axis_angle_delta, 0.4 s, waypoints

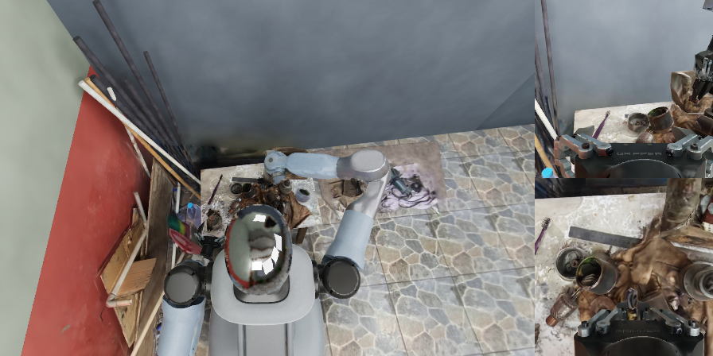R 472 -3 116, 11 18 -98, 14 -98 -16, 15. L 292 206 160, 95 -15 -28, -15 -99 2, 103. Camera -121 -19 1339, 47 0 -88, -1 -100 -1

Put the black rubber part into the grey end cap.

right position: 2.9 13.7 -1.1; rotation: -0.11 -0.71 0.70 3.6; gripper: 0.0
